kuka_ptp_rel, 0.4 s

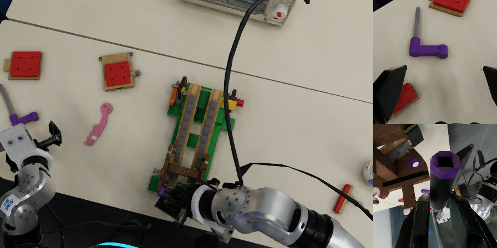R joints -90 -70 50 -33 -57 -64 5, 175 -6 156, 1 65 -76, -94 26 21, 17. L joints -3 28 36 -38 -72 63 61, 247 327 52, 67 50 -54, 61 -79 3, 81. Camera 143 -40 808, 25 6 -97, 23 -97 0

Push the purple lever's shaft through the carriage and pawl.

R: PTP_REL {A1 -4.09, A2 4.40, A3 -1.74, A4 -2.20, A5 -3.19, A6 -5.39, A7 4.11}
R: GRIP(0.0)
L: PTP_REL {A1 0.09, A2 0.23, A3 0.04, A4 0.13, A5 0.26, A6 0.39, A7 0.09}
L: GRIP(81.7)
